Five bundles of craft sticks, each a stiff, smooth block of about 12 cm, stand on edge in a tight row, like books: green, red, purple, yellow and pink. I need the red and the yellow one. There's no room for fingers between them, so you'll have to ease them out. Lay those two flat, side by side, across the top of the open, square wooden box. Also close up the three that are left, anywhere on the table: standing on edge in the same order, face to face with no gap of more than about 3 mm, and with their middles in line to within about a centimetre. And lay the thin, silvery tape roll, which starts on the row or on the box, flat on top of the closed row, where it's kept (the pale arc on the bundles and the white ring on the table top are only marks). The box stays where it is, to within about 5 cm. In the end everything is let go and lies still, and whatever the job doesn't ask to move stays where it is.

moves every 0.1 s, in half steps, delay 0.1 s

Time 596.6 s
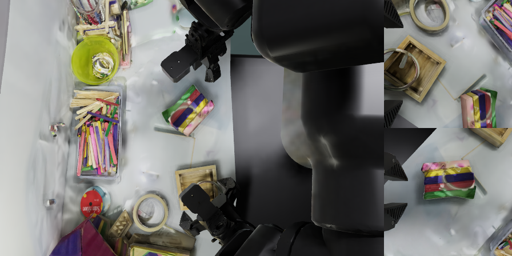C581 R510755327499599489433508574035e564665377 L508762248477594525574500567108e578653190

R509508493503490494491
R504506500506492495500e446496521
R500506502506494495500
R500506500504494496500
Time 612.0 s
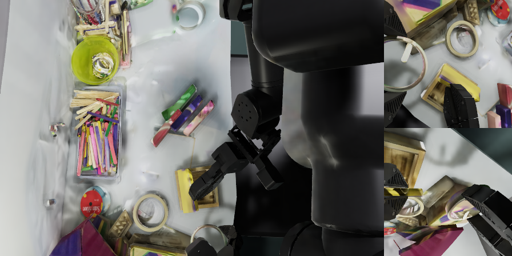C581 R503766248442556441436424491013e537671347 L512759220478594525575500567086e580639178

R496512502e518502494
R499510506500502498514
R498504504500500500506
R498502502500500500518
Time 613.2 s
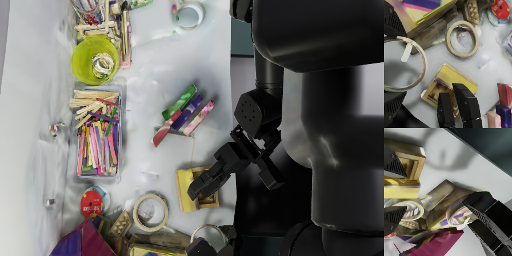C581 R505768249441555441436423491048e542672347 L512759220478594525575500567086e580639178

R524454504
R516468503
R508490501e511500511
R501502506
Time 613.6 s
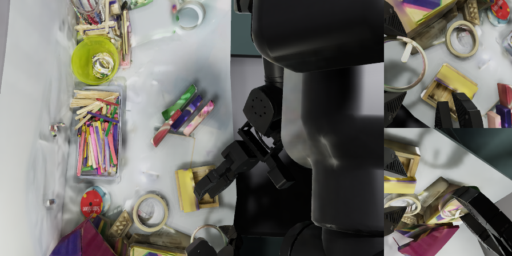C581 R509762249441555440437423492048e543672352 L512759220478594525575500567086e580639178

R502504504
R500502502
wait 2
R488504521497510488500
R478506540494520478500
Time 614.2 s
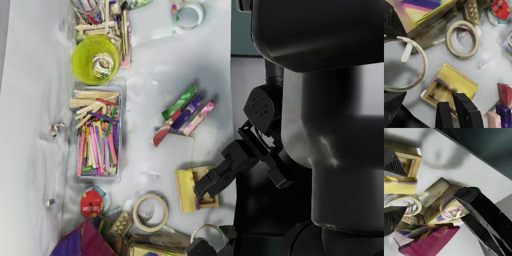C581 R509762250442556441435424492048e544672353 L512759220478594525575500567086e580639178

R468504549494526474500
R468502545492526475500
R468500545492524475495
R468502549492524475495
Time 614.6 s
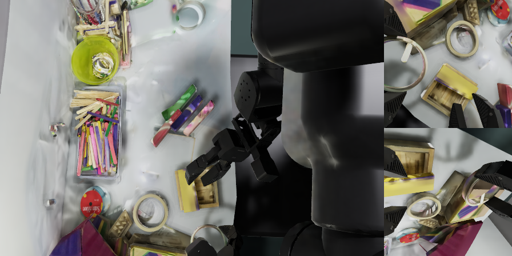C581 R503764259443564448422438508048e544671360 L512759220478594525575500567086e580639178

R466502547492526475494
R468502547492526475500
R468500547492526475500
R466502549492524475500
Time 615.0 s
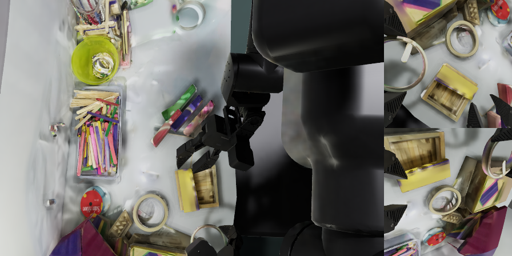C581 R497764268448572454415454526042e545670367 L512759220478594525575500567086e580639178

R466502547492524475500
R464502549494526474500
R466502547494526474494
R466502547492524477494e512496517
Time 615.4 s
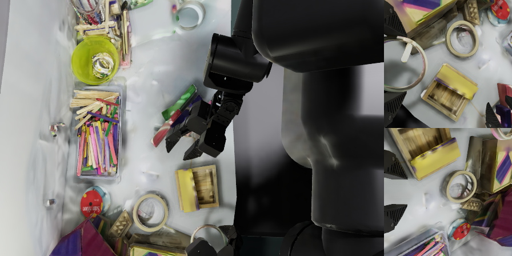C581 R491765277455579458414473543041e546668372 L512759220478594525575500567086e580639178

R479502532497514486500e511498509
R483502530497514488500
R486502525495516484500
R477502532497516486500
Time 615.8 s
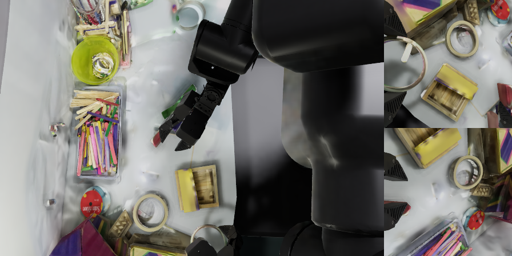C581 R487766284460583460417486554036e547668374 L512759220478594525575500567086e580639178

R486500519497508492500
R489500515497506492500
R491502517497508490500
R487500517499508492500
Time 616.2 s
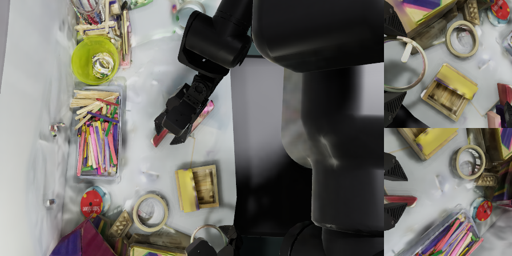C581 R485766288464585461420494560036e546667375 L512759220478594525575500567086e580639178

R491500515499506494500
R493500511498506496500
R493500511500506496500
R495502510499504494500
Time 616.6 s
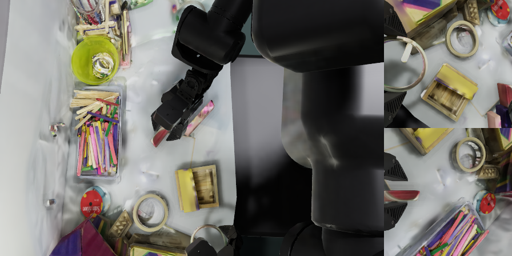C581 R483766290465586462423497564036e546667375 L512759220478594525575500567086e580639178

R493500509497504494500
R493498507
R495500507
R498500504
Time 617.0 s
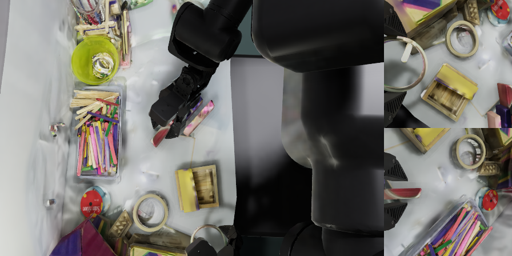C581 R482766291467586461424500565036e546667376 L512759220478594525575500567086e580639178

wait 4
R498514500500494500500
R496526498500488500500
R496532502502492500500
R496530498
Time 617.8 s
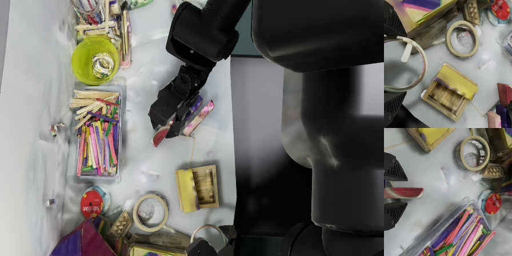C581 R482770292469586460421501562036e544667375 L512759220478594525575500567086e580639178

R500524496
R500518498
R502510502
R507506505
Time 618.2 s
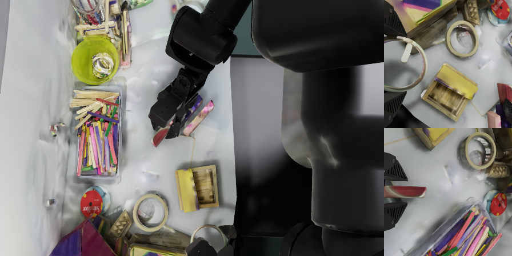C581 R482774292470587460421501561036e543667374 L512759220478594525575500567086e580639178

R509504511
R513504515
R509500507500500500471
R504500500500500502471
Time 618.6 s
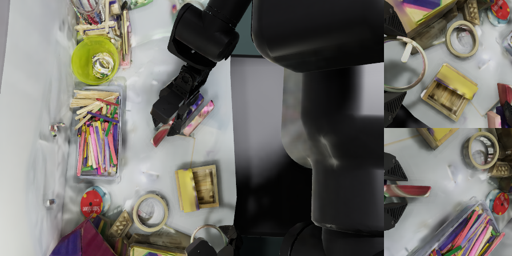C581 R483774294470587460421501561032e544667375 L512759220478594525575500567086e580639178

R502500498500500502479
R502500498500500500491
R502500498500500500491
R502500498500500500491
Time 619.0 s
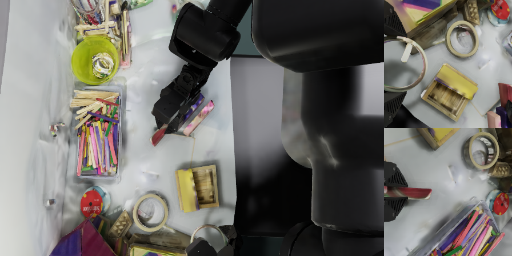C581 R483774294469586460421500561016e544667375 L512759220478594525575500567086e580639178

R497492494
R491484489
R480468476
R467454467
R462436459
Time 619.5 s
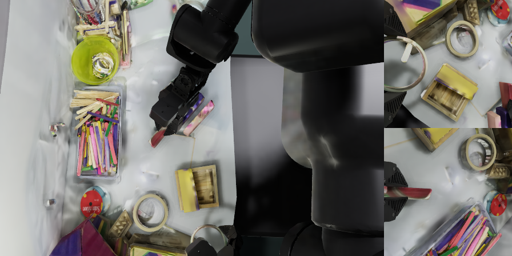C581 R482771292470587461421500561016e543667374 L512759220478594525575500567086e580639178

R464426461
R476452474
R487480489
hold
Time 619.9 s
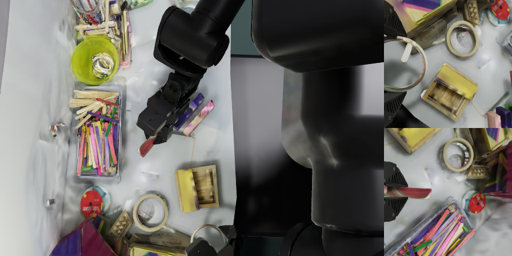C581 R477760286469586460421500561016e540667373 L512759220478594525575500567086e580639178

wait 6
R517502484503490512490
R534502471506482522490
R553504459506476524490
R553504461506476524490
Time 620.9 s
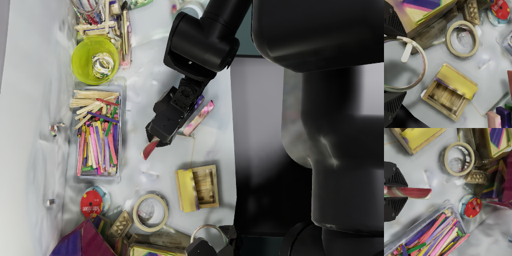C581 R480760283463584460417489555016e542667373 L512759220478594525575500567086e580639178

R551504461506476524490
R553506463506476524490
R551506463506476526490
R551504459506476526490
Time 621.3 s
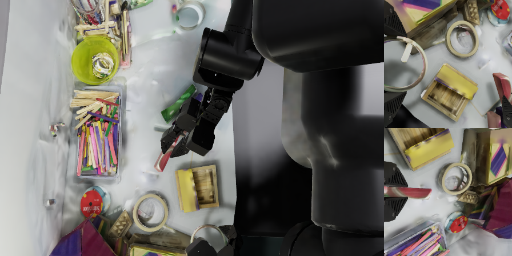C581 R488760276454578458413471540016e544668372 L512759220478594525575500567086e580639178

R553504459508476523490
R551504459508474523490
R546504458506474526490
R545504460506476526490
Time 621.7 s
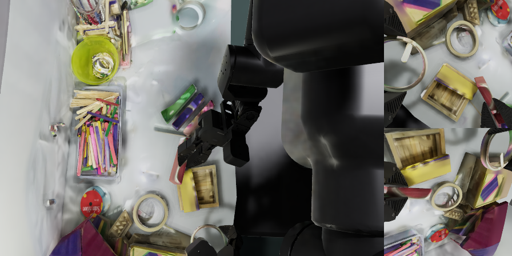C581 R498761269448572453415453523016e545669369 L512759220478594525575500567086e580639178

R547504460506476526490
R547502460506476526490
R547502462506476526490
R547502460508476525490
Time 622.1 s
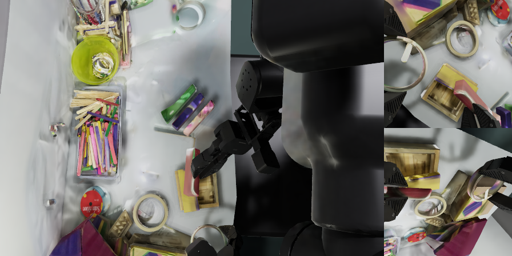C581 R506761261443563447423436507016e546670364 L512759220478594525575500567086e580639178

R545504462508476525490
R545502462506476526490e519506464
R522520478505486514490e515504469
R507540491
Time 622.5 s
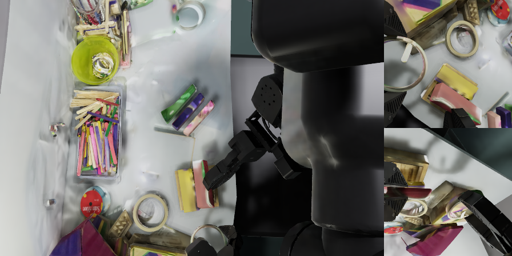C581 R514762254441556441436424492016e548671357 L512759220478594525575500567086e580639178

R492534497
R492526497
R496516496
R496510496
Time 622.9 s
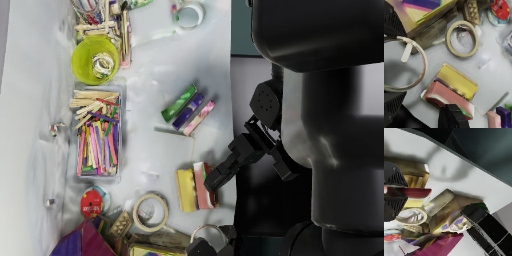C581 R513768254442556441436424491016e548672352 L512759220478594525575500567086e580639178

R498504496498500500514
R495500494498500502505
R492500497500498500518
R490500495500498500514
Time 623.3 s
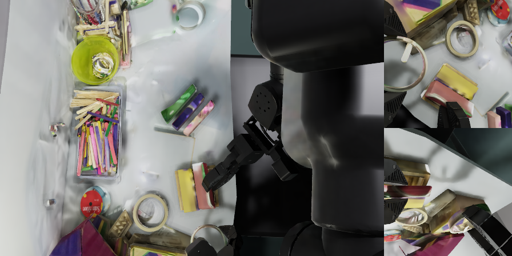C581 R513769254441556441436424491023e548672351 L512759220478594525575500567086e580639178

R488498495500500500525e502500498
R488500497500500500518
R502502498500500500513
R514502501500500500506
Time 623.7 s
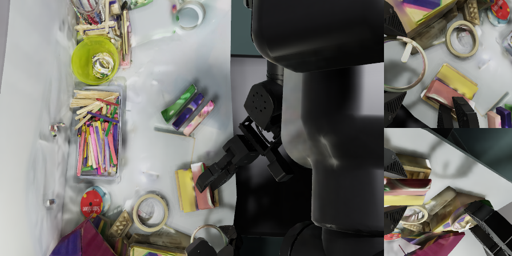C581 R510769253441556441436424491047e548672351 L512759220478594525575500567086e580639178

R524498500
R528494501
R528472501
R526454504
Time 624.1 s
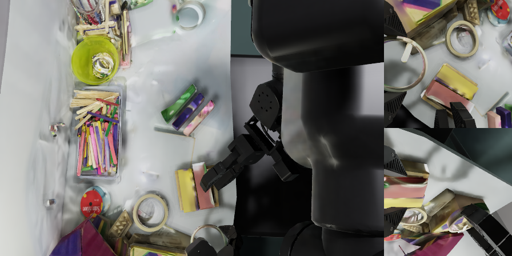C581 R514768254441556442436423492051e550672352 L512759220478594525575500567086e580639178

R520466498
R512490497
R504502500
hold
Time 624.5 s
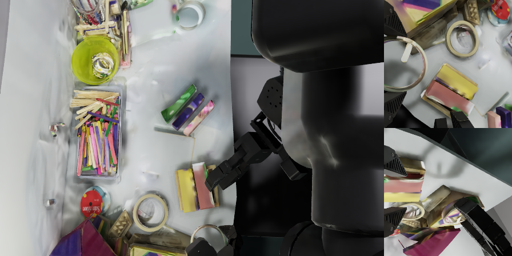C581 R516762254441555441436423492051e551672357 L512759220478594525575500567086e580639178

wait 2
R496496518503508490505
R489490539506520479505
R484488546504526476509
R484492542504526476507
R482500546506526475509
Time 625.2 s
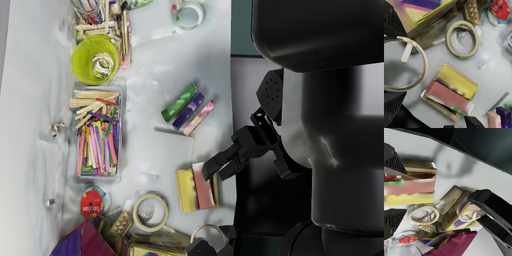C581 R514762261443566451425434498058e553671361 L512759220478594525575500567086e580639178

R482500544504526476506
R484502546504526476509
R482504546504526476507
R482506544504526476509
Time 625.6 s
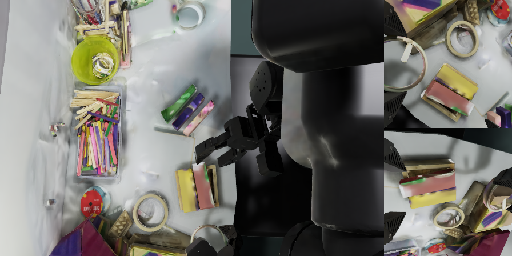C581 R511763271448578465415448510067e555670364 L512759220478594525575500567086e580639178

R482506546506526475506
R482506546506526475509
R482506544504526478506
R480506540504526478509
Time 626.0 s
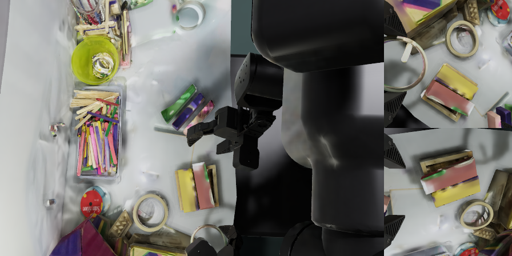C581 R508765281458588477410463524077e556670364 L512759220478594525575500567086e580639178

R482508542506528475507
R480506540504528476509
R481508540504526476507
R480510542506526477509
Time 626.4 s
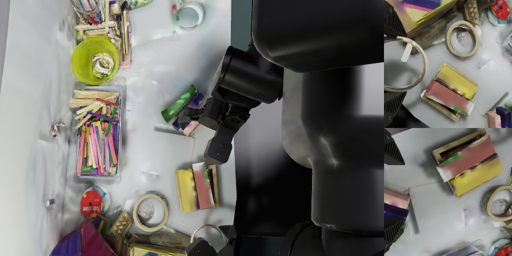C581 R506767290472595488411479540086e555671362 L512759220478594525575500567086e580639178

R478508542506526477506
R478508540504524480509
R479508534505522484507
R484506526503518486500
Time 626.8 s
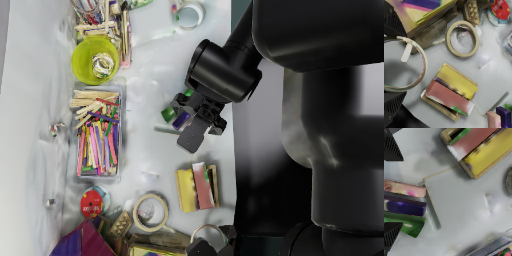C581 R503769299486599495416491554096e552671358 L512759220478594525575500567086e580639178

R491502511501510492500
R489502513501508494505
R493504513501508492500
R489502513501508492500
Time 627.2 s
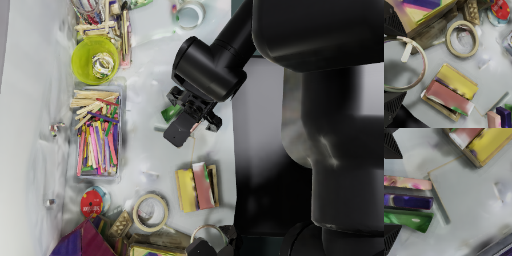C581 R502770303493600498420496560101e550672356 L512759220478594525575500567086e580639178

R493502509501506494500
R493500507502506496500
R495502507501506494500e480498502
R495502507499506494500e478498504
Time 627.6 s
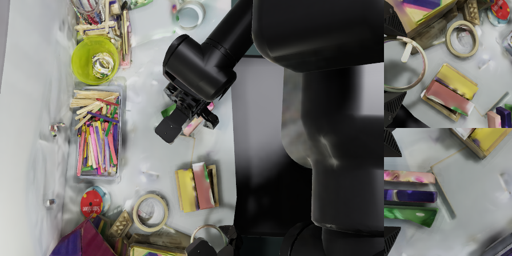C581 R501771305498600499423499564104e548672355 L512759220478594525575500567086e580639178

R485500513502506498500
R493500511
hold
hold
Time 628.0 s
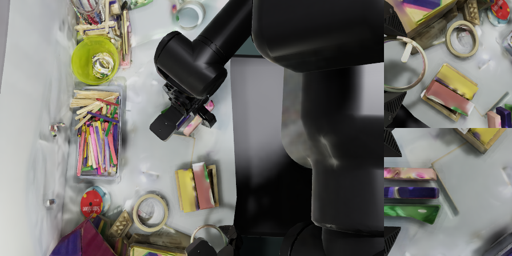C581 R500771306500600500425500566104e545672355 L512759220478594525575500567086e580639178

hold
R498514498
R498530500
R498538500
R500536500
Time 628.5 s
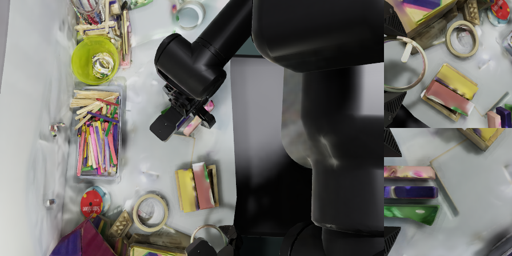C581 R500775306500600500425500566104e545672354 L512759220478594525575500567086e580639178

R498540500
R498540500e478498498
R500530500e478498500
R494522505
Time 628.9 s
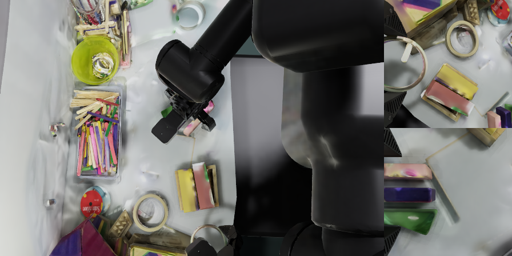C581 R500783306500600499425501566104e542671353 L512759220478594525575500567086e580639178

R496520504
R498508500500498500488
R498494496500498500488
R496486498500500500477
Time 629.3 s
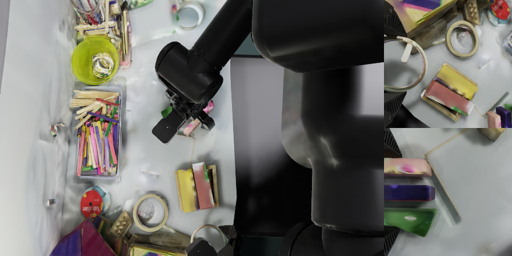C581 R500786306500600500425500566099e540671353 L512759220478594525575500567086e580639178

R496484498498500500482
R498486500498500500476e491498517
R502490504500500500483e489498517
R496490504502500502477
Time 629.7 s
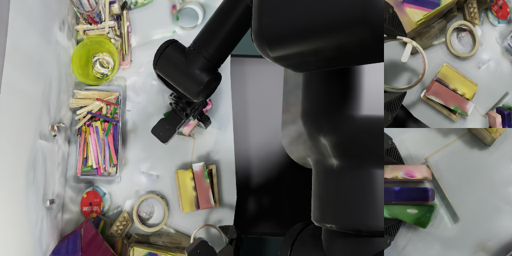C581 R500783306501600499425501566073e540671354 L512759220478594525575500567086e580639178

R494490501500500502484
R498494500500500500479
R500498502500500500485
R500500502500500500491
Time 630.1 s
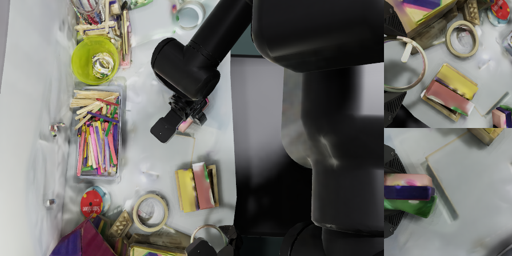C581 R500781306500600500425500566053e539671355 L512759220478594525575500567086e580639178

R500500502500500500491e491498509
R500500502500500500491e491498509
R496500504
hold
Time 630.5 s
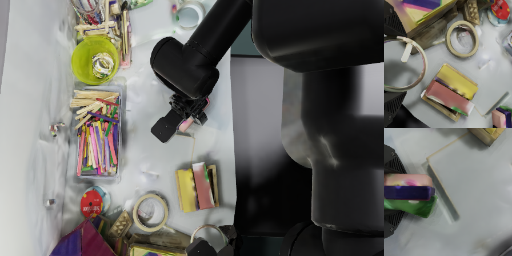C581 R500781306500600500425500566053e539671356 L512759220478594525575500567086e580639178

hold
hold
hold
hold
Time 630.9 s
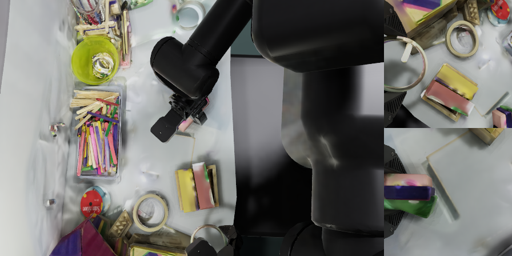C581 R500781306500600500425500566053e539671356 L512759220478594525575500567086e580639178

hold
R500500498500500500514
R500500500500500500508
R498500500500500500505
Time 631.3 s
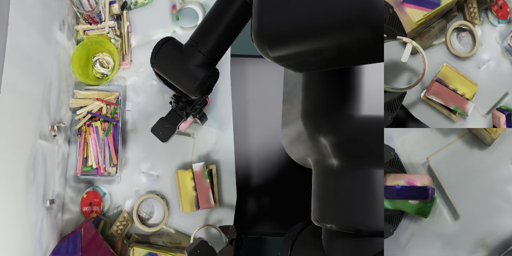C581 R500781306500600500425500566057e538671356 L512759220478594525575500567086e580639178

hold
hold
hold
R500498500500500500510 L497500530
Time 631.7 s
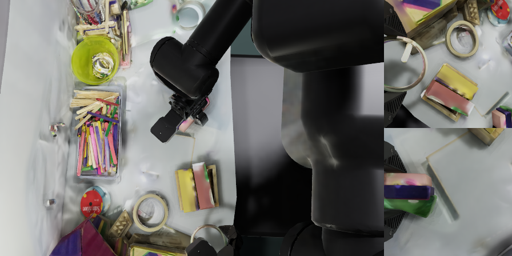C581 R500781306500600500425500566060e538671356 L512759220478594525575500567086e580639178

R500496500500500500510 L491500559
R500496500500500500508 L490496565
R500480502 L490496563
R500460502 L490498569
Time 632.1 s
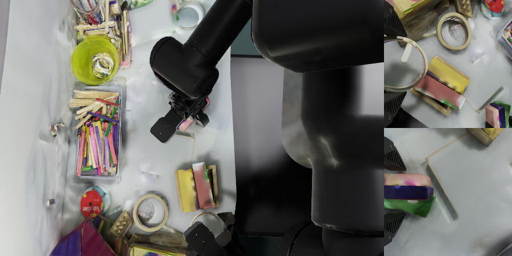C581 R500780306500600500425500566069e538671356 L511760229478595524574500567086e580643181

R500452498e498498520 L487496581
R502470498e492496519 L491496555
R497462510 L491498553
R499440512 L490500563
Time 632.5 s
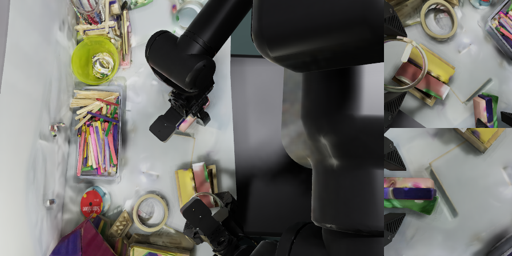C581 R500773306500600500425500566069e538670359 L509759241478594524574500567086e578649186

R499430510 L487496583
R501456506 L491496555
R503474532498504504500 L491496553
R509474555496508504500 L489498561
